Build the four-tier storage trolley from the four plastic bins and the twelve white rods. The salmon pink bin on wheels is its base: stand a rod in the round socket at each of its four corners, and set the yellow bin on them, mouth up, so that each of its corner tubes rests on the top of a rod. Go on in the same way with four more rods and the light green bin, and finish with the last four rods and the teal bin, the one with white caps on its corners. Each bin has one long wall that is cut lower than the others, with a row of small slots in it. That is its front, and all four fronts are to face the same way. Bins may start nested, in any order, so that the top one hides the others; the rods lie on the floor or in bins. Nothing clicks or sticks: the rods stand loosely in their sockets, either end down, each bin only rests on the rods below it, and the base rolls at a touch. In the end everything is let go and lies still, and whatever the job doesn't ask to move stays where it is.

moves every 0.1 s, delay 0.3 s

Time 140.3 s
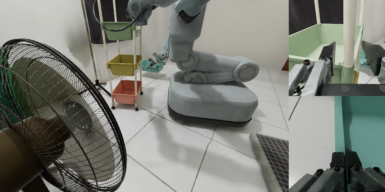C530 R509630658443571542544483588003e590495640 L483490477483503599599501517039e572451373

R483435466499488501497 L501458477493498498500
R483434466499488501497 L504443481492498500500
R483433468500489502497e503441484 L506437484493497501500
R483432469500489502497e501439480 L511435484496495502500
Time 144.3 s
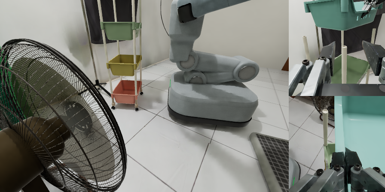C530 R483430512476568431403484518003e585403584 L499430448450499587587501550040e618465393

R501499495
R499497499
R499497499
R499497499
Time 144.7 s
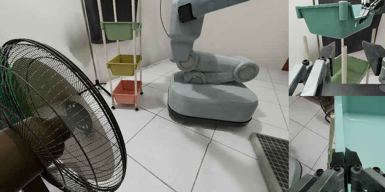C530 R484434505480569430402484513003e581403586 L499430448450499587587501550040e618465393

R499497499
R500497499
R500497500
hold
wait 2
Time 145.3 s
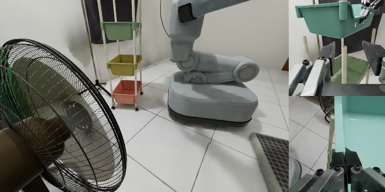C530 R484433505479569430402483513003e581403586 L499430448450499587587501550040e618465393

hold
R500507502499499501497
R499514503
R500523503
R501527501e498507517
R501519501e496507516
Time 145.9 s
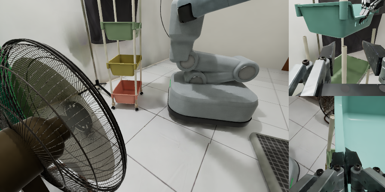C530 R484434505479568430402481512003e582403587 L499430448450499587587501550040e618465393

R502516499
R501517499
R501518500
R501512501
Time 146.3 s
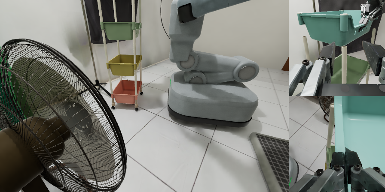C530 R484442506478568430402481512003e581406592 L499430448450499587587501550040e618465393

R500510501
R500510501e497504509
R500511501e496505509
R501509499
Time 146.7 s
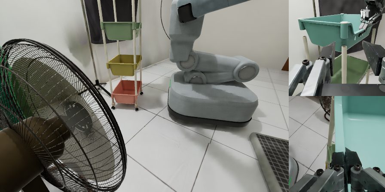C530 R484446505479568430402482512003e581406594 L499430448450499587587501550040e618465393

R501507499
R501507500
R500508500
R500507500
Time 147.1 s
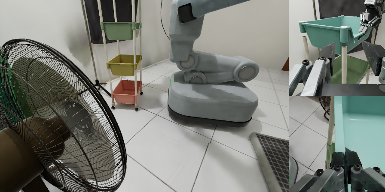C530 R484450506479568430402482512003e581407596 L499430448450499587587501550040e618465393

R500504501
R500502501
hold
hold
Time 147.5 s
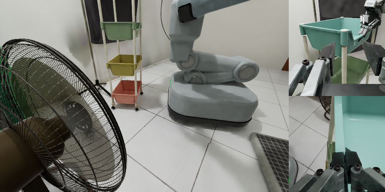C530 R484452505479568430402482512003e581408596 L499430448450499587587501550040e618465393

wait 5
R500501501
R499502501
R499503501
R500504500
R501503500500500500509
R501503500
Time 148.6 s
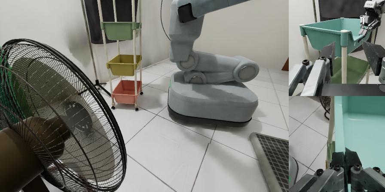C530 R484453506479568430402482512003e580408597 L499430448450499587587501550040e618465393

R501502500501500499515
R501502500501500499515
R501502500501500499511
R502503500
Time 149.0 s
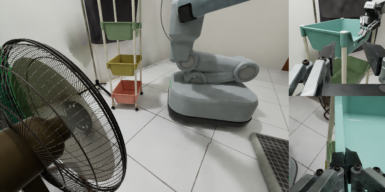C530 R484453506478568429402481512005e580408597 L499430448450499587587501550040e618465393

R502503500
R501502500
hold
R500498500500500500515
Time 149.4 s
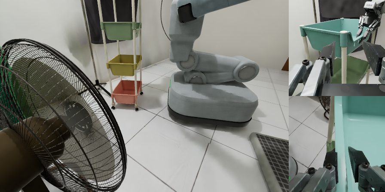C530 R484453506479568430402482512017e580408597 L499430448450499587587501550040e618465393

R501496500500500500515
R502484500500500500510
R504473500
R510462506
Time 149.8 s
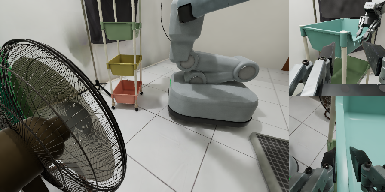C530 R484453506479568430402482512025e581408597 L499430448450499587587501550040e618465393

R515458511
R527466519498501501500e523511515
R537477525e532518523
R544490526499500501514
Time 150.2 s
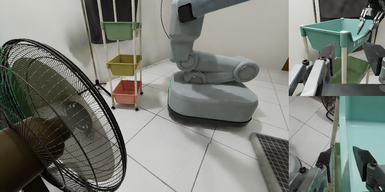C530 R488443507480569430402483511031e584408596 L499430448450499587587501550040e618465393

R543499524500500501514
R535503520500500500520
R527504516501499500513
R514503508501500500508
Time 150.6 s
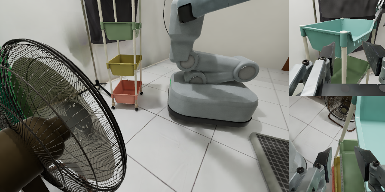C530 R500435516479568430402482513034e594413602 L499430448450499587587501550040e618465393

R505501502
hold
hold
hold
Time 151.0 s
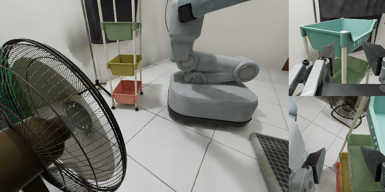C530 R511436522479569430402482512054e603420607 L499430448450499587587501550040e618465393

hold
hold
hold
hold
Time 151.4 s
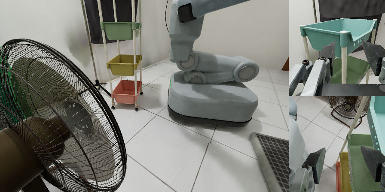C530 R511437522479569430402482512054e603420607 L499430448450499587587501550040e618465393

hold
hold
hold
hold
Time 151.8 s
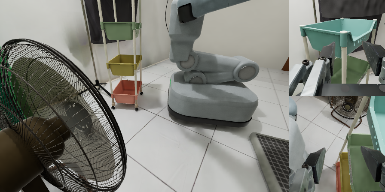C530 R511437522479568430402482512054e603420607 L499430448450499587587501550040e618465393

hold
hold
hold
hold
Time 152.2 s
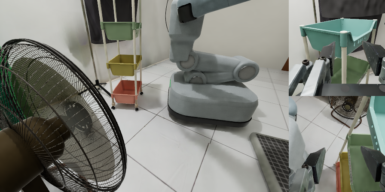C530 R511437522479568430402482512054e603420607 L499430448450499587587501550040e618465393

done
